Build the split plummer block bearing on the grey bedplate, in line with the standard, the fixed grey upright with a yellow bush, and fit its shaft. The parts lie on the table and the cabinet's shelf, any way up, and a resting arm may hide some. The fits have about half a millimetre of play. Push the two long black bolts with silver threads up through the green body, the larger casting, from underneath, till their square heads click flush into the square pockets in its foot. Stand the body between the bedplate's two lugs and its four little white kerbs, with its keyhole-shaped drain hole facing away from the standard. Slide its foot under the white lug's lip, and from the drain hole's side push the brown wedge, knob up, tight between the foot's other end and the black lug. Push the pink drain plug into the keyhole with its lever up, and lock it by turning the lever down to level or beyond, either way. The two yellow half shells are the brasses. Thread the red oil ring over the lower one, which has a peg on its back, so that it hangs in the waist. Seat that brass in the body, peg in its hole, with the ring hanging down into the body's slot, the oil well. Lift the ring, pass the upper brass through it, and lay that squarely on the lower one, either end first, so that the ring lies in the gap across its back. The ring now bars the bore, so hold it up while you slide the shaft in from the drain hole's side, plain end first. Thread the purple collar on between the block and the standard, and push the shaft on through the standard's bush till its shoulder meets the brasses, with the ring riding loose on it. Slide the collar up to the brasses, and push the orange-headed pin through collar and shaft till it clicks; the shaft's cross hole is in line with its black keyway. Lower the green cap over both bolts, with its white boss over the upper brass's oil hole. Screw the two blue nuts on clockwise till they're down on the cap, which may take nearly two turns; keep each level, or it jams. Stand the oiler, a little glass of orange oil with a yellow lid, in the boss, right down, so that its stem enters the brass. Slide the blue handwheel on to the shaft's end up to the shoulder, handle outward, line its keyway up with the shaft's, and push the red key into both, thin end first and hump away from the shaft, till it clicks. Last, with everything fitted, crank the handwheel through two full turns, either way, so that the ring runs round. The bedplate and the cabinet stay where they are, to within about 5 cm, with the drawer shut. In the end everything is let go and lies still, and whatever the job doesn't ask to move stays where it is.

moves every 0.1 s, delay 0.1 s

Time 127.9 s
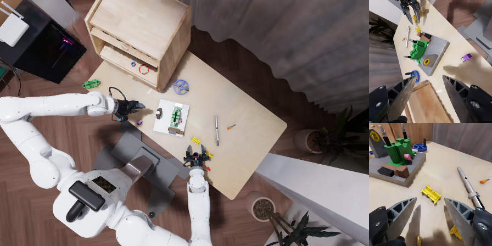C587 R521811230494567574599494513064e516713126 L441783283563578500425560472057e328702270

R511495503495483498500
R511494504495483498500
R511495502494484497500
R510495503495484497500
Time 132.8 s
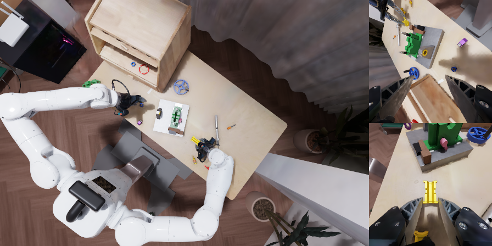C587 R522809238455585529555501583035e522710158 L441779296549587504413549491070e337697275

R491485520501494499490 L502493520506504505500
R488485523500492499490 L501494522507506508500
R485482528501492499490 L503492524508506508500
R487482527500493499490 L503491525508506507500
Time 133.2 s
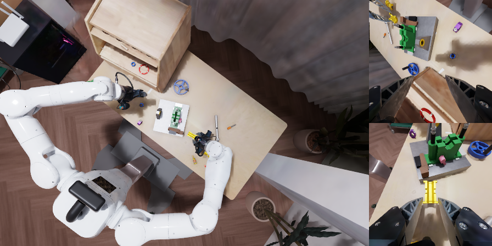C587 R517804245454585525547500588035e521709165 L441777304541591509409541501070e343693277

R486481528500492499490 L502491526508507508500
R487482528501492499490 L502491525507506507500
R487483527501492499490 L502491525507506507500
R486482529500492499490 L502491526508507509500
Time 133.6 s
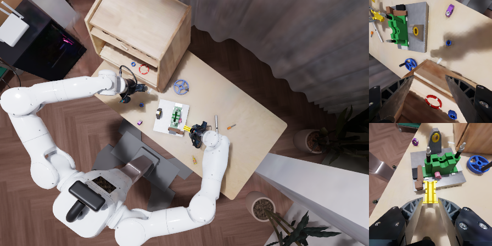C587 R511798255452586518537501593035e519707175 L442774314531594514406529514070e350689279

R486482528501493499490 L502492524508506508500
R487482527501493498490 L502492524507505507500
R488484524500493499490 L500493522507505507500
R489485523501494499490 L501494520506505506500
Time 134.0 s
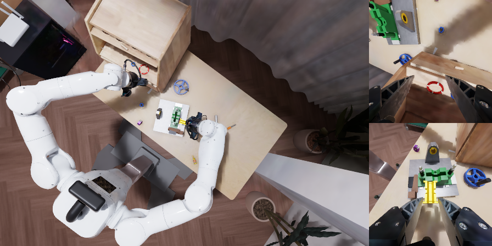C587 R505791267451587512525500597035e515706185 L443770324522595523405516527070e358686280

R493489517501496499490 L500496515504504505500
R496493509 L500496514504503505500
R499496504 L500497513504503505500
R501498501 L500497511504503504500
